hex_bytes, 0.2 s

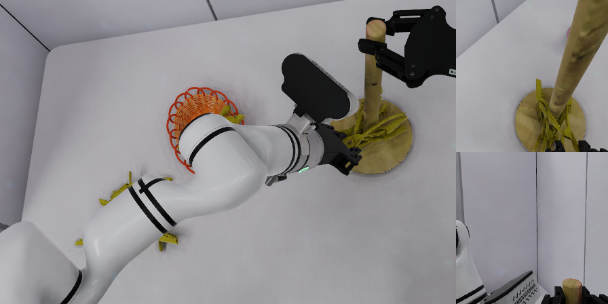R 42 541 322, -91 9 42, 42 0 91, 22. L 4 767 276, 39 87 31, 60 1 -80, 25. Camera 863, -21 92 34, 97 22 0

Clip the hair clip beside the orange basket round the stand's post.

800800800800800800FFF7FD7F97FA7FC7F77FC6D5
